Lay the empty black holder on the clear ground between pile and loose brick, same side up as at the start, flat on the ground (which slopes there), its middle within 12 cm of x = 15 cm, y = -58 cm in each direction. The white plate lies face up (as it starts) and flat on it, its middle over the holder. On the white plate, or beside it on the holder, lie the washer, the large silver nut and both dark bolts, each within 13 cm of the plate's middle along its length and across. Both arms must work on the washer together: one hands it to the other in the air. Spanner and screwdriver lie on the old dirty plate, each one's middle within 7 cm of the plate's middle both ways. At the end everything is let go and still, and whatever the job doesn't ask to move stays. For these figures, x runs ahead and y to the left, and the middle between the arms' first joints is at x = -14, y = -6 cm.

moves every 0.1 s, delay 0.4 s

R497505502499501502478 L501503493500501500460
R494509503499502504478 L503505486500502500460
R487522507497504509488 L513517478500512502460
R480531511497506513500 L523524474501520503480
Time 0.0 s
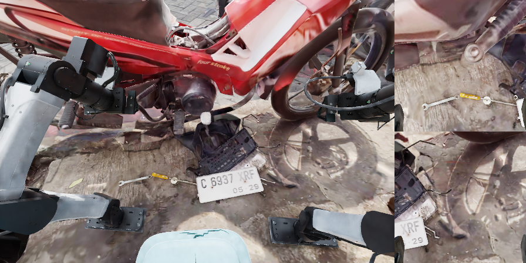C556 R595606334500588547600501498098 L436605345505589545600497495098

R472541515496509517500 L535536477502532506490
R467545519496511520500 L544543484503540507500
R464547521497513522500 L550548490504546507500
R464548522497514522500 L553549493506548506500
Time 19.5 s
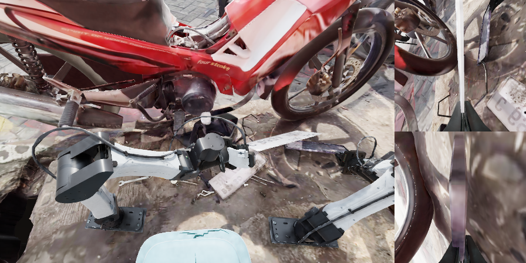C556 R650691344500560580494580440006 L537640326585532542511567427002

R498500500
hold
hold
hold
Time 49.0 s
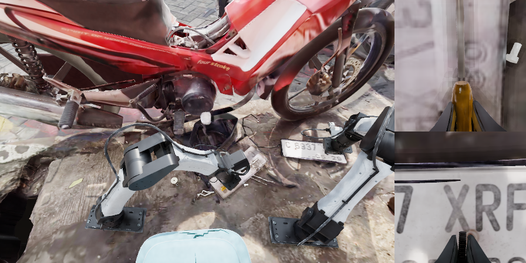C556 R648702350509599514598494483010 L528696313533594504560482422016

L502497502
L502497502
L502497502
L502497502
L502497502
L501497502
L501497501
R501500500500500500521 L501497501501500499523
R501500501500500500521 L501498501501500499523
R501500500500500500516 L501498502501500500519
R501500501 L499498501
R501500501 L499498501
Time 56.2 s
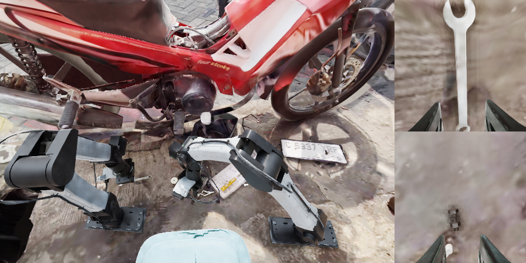C556 R485691298490587452411514543029 L416699322502600503480497598037

R503499497
R503499497
R503503494498498499500 L499506501
R503506491498496499500 L498512502501499500500
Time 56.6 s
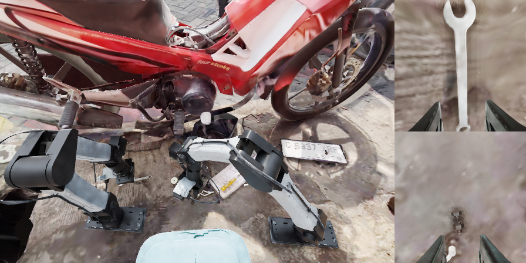C556 R486691298491587451411515543029 L416699322502600503480497598037

R502511489498495499500 L498518502
R502515489498495500500 L498519505
R502517491498496500500 L498516508504499500500
R501517494499497500500 L498514510505500500500
R499514497 L498511509505500500500
R498512498 L499509508504500500500
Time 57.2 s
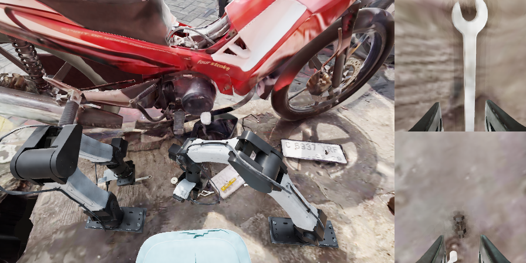C556 R486692296492586450410515540029 L416703321503600500479500598037

R499510498 L499506508504500500500
R499509499 L499505507504500500500
R499508499 L499504505503500500500
R499508498 L499504503
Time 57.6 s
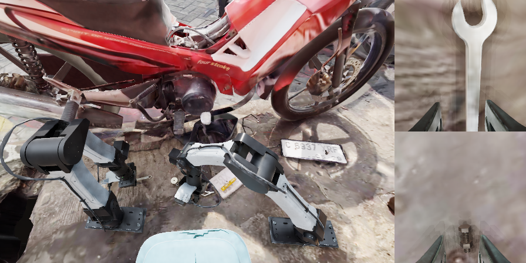C556 R487695294494586449409517538029 L416707321503600501479500598037

R499507498 L499503503
R500506498 L499502503
R500505499 L499501503
R500504499 L499501503
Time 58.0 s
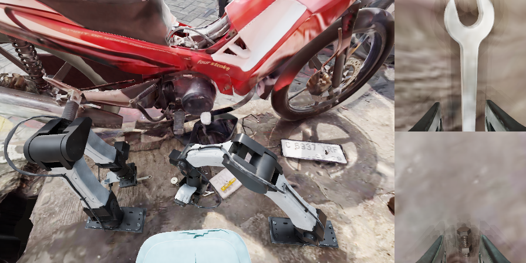C556 R487697294494586449409516538029 L416709322503600503479498598037

R500504499 L499501503
R500504499 L499501503
R500504499 L499501503
R500504499 L499501502
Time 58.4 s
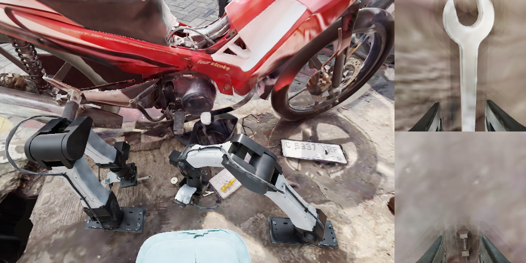C556 R487698293494586449409516538029 L416709322503600503479498598037

R500504499 L499501502
R500503499 L499501502
R500502499 L499501502
L499501502
L499501502
L499501502
L499501502
R500500501500500501470 L499501501501500501462
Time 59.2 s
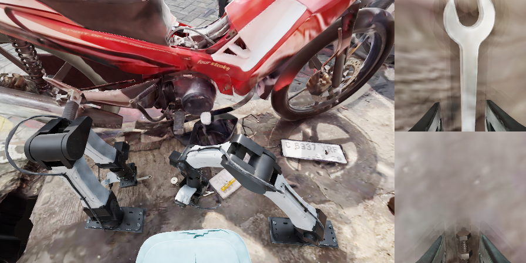C556 R487699293494586449409516537029 L416709322503600503478498598037

R500500501500500501470 L499501502501500501462
R500500501500500500489 L499500502501500501483
R500500501500500500490 L499500499500500501490
R500500501500500500490 L499500499500500501490
R500500501500500500490 L499500499500501501490
hold
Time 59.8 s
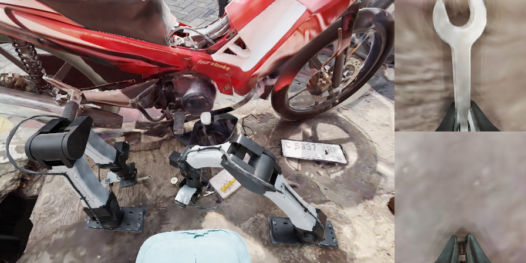C556 R486699293494586449408516537010 L416709323503600504478496598010

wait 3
R502492503 L500493500
R503483504500501499490 L501486500499502501490
R516467505503504493490 L507475495495511502490
R529450505505507488490 L514465492492520504490
R553441510510514480490 L522464486488533506490
R573437514514521473490 L524466477484541507490
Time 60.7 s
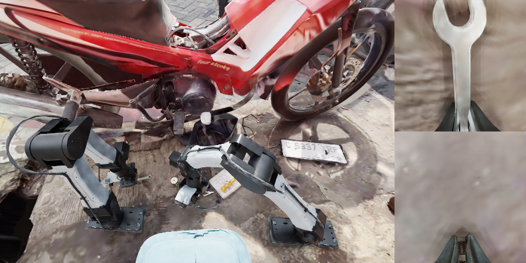C556 R487699293494586449408515537010 L416709322503600504478496598010

R589448522516530469490 L522472468480546509490
R596462528516536466490 L518474466480548510490
R595475537514542468490 L516475471481549511490
R590482543514545471490 L515475476483549511490
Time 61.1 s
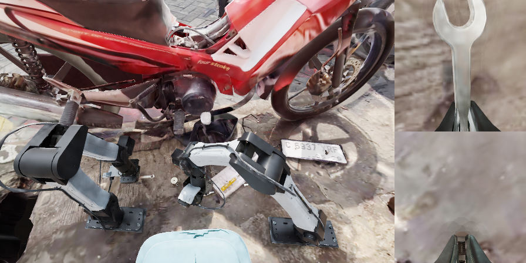C556 R495690293501587451413525543010 L422700323501600501501499600010

R583486546513548476490 L516475480484549511490
R578488546512549480490 L516476481485550511490
R574490544511549483490 L519476484485550510490
R573492544510550485490 L523475488486551509490
